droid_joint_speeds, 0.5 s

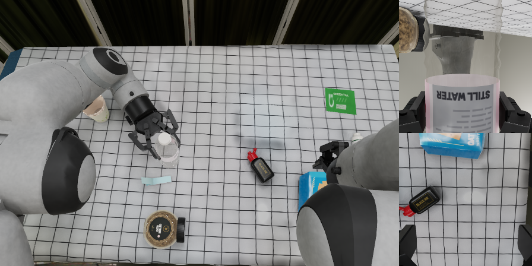R joints 1 -40 -1 -152 0 112 44, 335 -245 314, 0 2 -100, -100 -2 0, 85. L joints -2 53 5 -86 -43 65 -71, 456 86 113, -77 -62 -16, 63 -77 -3, 54. Camera 238 -23 862, 34 3 -94, 7 -100 0

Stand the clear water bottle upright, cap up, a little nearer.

[0.00, 0.00, 0.00, 0.00, 0.00, 0.00, 0.00, 0.00, 0.02, 0.00, -0.03, 0.00, 0.01, 0.01, -0.01, 0.83]
